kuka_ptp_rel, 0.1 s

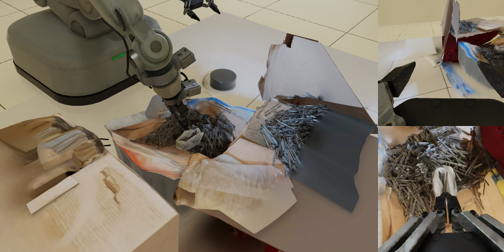R joints 37 61 -122 66 75 -5 -38, 568 -225 250, 8 30 -95, 97 -25 0, 4. L joints 127 -78 -36 -133 -8 -6 5, 301 211 381, 95 -15 -27, -17 -99 -3, 101. Camera 1093 -807 906, -51 58 -64, 75 67 1

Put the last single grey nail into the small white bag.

R: GRIP(0.0)
